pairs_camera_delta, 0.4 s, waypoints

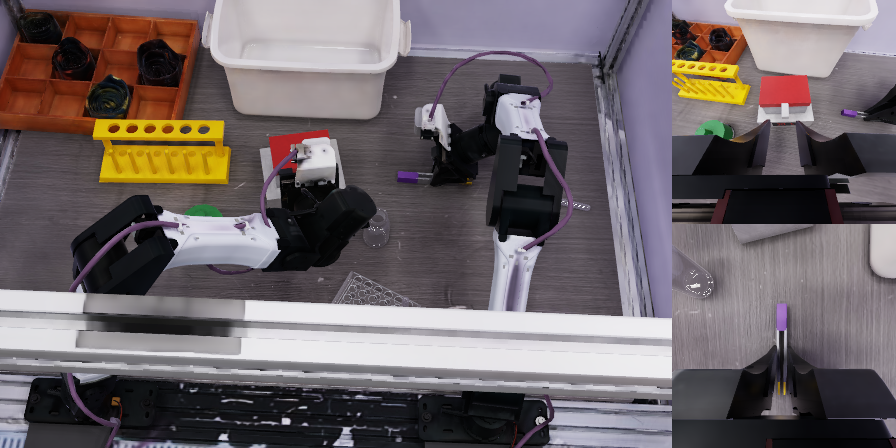R 179 -88 1511, -74 29 60, 7 -86 51, 15. L -49 -65 1357, -15 -69 71, 99 -12 9, 40. Camera 1284, 0 -50 -87

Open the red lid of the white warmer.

R: position x=+3 y=-1 z=-3 rotation rx=-0.4 ry=+0.0 rz=+0.0 grip=+26 | L: position x=+0 y=-9 z=+28 rotation rx=-1.3 ry=-0.5 rz=-0.9 grip=-1
